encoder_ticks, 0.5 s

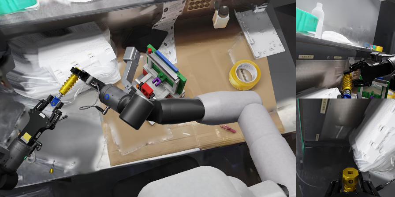R joints 54 13 -68 -105 122 -38 -57, 497 141 274, 76 49 -44, -31 -33 -89, 32. L joints -12 80 46 -97 -89 -28 -46, 439 234 265, 58 -81 10, -80 -55 21, 36. Camera 108 61 1099, 29 -10 -95, -34 -94 0
2660,2201,1280,854,3435,1610,1395,32,1906,2960,2574,941,1030,1735,1520,36

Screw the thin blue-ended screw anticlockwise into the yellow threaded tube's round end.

2660,2201,1280,854,3435,1610,1395,0,1940,2916,2512,994,1830,1444,2023,36
